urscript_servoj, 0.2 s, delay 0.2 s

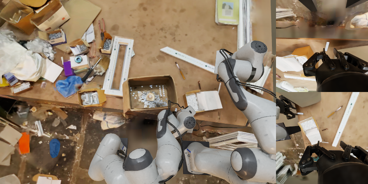R joints 6 -5 -12 -120 -2 114 93, 524 -365 311, 0 0 -100, 99 -15 0, 87. L joints 68 -29 -134 -134 -23 160 -46, 281 -151 55, 23 -1 -97, 7 100 1, 41. Camera 174 135 1285, 20 1 -98, 4 -100 0
servoj([0.1114, -0.0870, -0.2109, -2.0871, -0.0273, 1.9846, 1.6158]) # right
rq_move(2) # right
servoj([1.1798, -0.5045, -2.3312, -2.3453, -0.4077, 2.7893, -0.8080]) # left
rq_move(135) # left

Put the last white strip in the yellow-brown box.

rq_move(0) # right
servoj([1.1897, -0.5099, -2.3407, -2.3357, -0.4116, 2.7969, -0.8037]) # left
rq_move(134) # left
